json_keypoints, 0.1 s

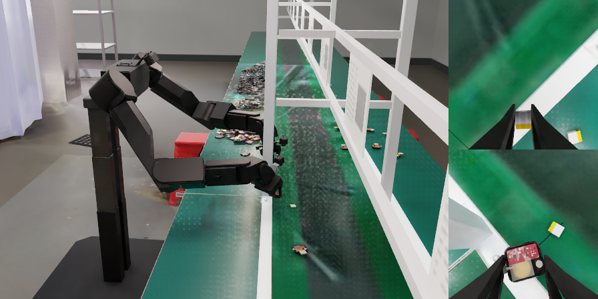R 584 -202 49, 39 47 -79, 75 -66 -2, 44. L 582 67 55, 27 -26 -93, -71 -70 -1, 18. Camera 561 -1765 785, -10 93 -34, 99 10 0
{"right": {"points": [537.5, -258.1, 144.5, 560.3, -180.9, 49.9, 608.0, -223.2, 48.4]}, "left": {"points": [549.5, 97.8, 166.6, 568.4, 53.5, 55.1, 595.1, 79.9, 55.5]}}

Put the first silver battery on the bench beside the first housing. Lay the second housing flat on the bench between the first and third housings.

{"right": {"points": [502.9, -270.5, 148.6, 541.4, -205.7, 54.7, 557.1, -218.2, 54.6]}, "left": {"points": [536.7, 129.5, 166.8, 563.6, 90.8, 56.0, 577.2, 105.5, 56.0]}}
